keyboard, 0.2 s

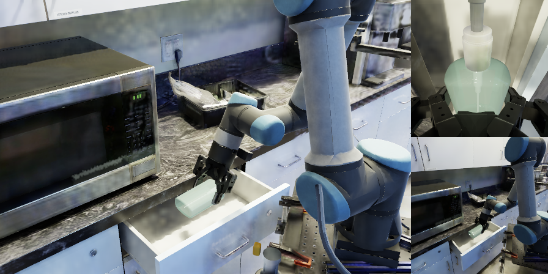R 2 682 952, -36 89 -27, 67 5 -74, 70. Camera 866, 0 46 89, 100 0 0

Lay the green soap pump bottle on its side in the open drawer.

> a4 f3 s7 k2 e1 x40
